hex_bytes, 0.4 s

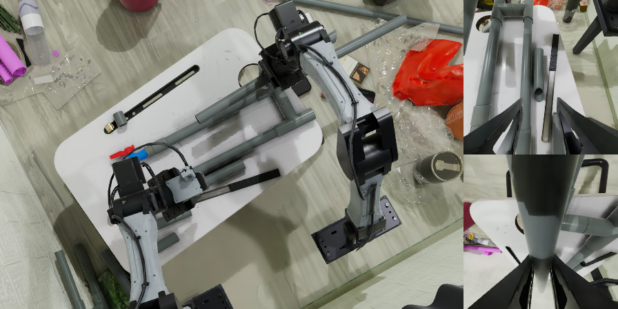R 89 1200 351, -34 94 -7, 53 13 -84, 26. L -90 1198 89, 56 78 28, 46 0 -89, 52. Camera 1285, 0 99 14, 100 0 0

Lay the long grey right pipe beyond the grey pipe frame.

6147108E07F97F77F8FFF6168956907E77EF81177F
